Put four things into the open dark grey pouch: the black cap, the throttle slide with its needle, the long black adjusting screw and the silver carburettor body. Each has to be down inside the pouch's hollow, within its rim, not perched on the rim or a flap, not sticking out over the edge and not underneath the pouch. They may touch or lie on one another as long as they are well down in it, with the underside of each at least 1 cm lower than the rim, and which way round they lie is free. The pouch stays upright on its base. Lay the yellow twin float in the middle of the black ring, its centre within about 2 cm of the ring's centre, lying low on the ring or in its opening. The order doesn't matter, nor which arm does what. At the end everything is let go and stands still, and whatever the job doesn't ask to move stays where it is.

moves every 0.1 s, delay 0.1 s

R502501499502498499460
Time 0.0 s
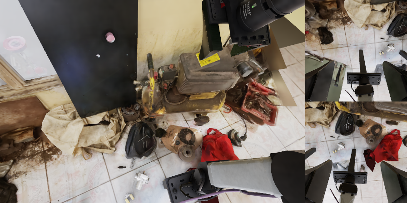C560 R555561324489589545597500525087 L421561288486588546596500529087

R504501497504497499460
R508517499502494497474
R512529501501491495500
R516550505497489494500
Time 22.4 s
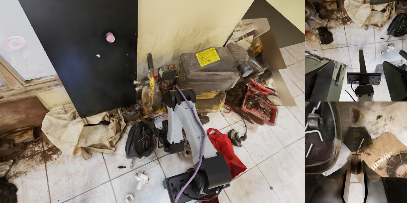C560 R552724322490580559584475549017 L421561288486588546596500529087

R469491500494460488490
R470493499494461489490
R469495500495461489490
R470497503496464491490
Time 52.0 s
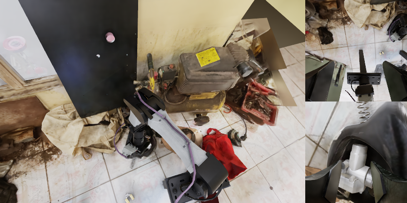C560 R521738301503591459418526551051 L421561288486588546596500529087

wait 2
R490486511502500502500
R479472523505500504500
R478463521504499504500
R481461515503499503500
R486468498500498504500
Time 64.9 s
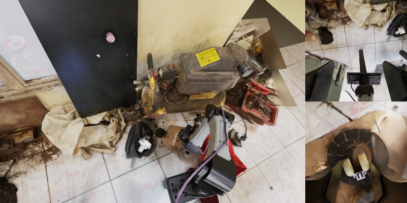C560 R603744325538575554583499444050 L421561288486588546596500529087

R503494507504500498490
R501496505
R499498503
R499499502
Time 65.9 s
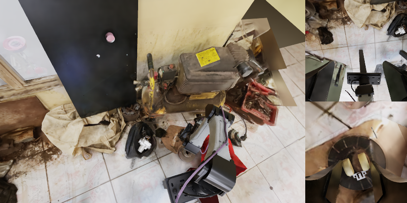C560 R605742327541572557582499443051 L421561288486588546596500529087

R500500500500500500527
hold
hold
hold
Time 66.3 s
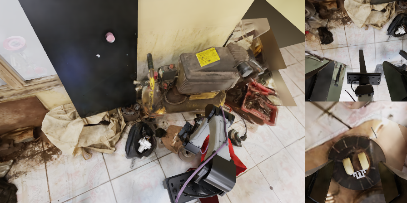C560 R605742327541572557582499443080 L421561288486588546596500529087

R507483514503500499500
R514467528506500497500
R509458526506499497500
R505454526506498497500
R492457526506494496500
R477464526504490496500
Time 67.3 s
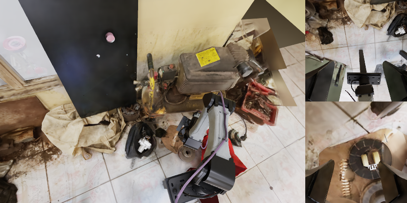C560 R596726331534571562588499453080 L421561288486588546596500529087

R518464502504505499500
R523468502504506499500
R517481497502506500500
R508493491500503501500
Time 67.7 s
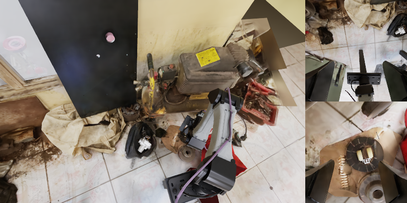C560 R599718328537571560586498449080 L421561288486588546596500529087

R502497494
R501497498
R501497501
R500497502
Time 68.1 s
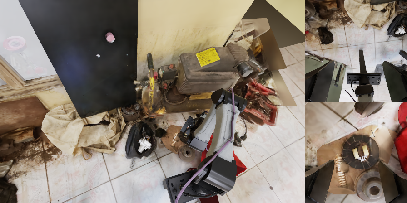C560 R600717326538572558585498447080 L421561288486588546596500529087

R500497502
R500497502
R501497502
R501497504
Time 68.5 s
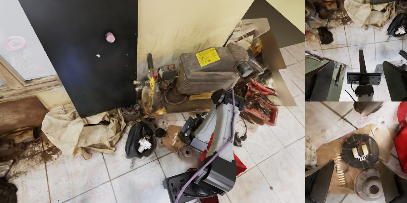C560 R600717325538572558584498446080 L421561288486588546596500529087

R500498504
R500497505
R500498504
R501498504
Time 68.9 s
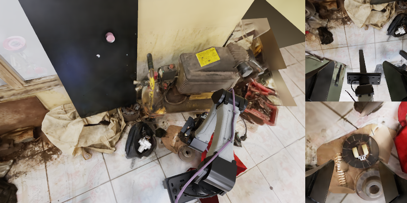C560 R600717325538572558584499446080 L421561288486588546596500529087

R501498504
R501498504
R501498503
R501499502
hold
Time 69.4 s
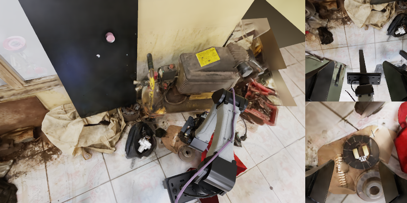C560 R601717326538572559585499447080 L421561288486588546596500529087

hold
hold
hold
hold
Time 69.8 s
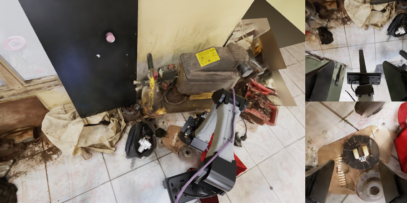C560 R601717326538572559585499447080 L421561288486588546596500529087

hold
hold
hold
hold
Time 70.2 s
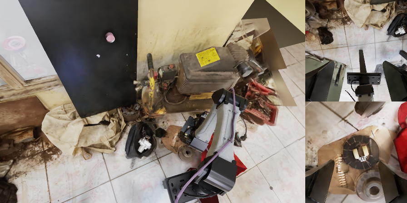C560 R601717326538572559585499447080 L421561288486588546596500529087

hold
hold
hold
hold
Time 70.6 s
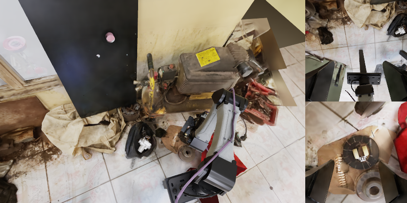C560 R601717326538572559585499447080 L421561288486588546596500529087

done
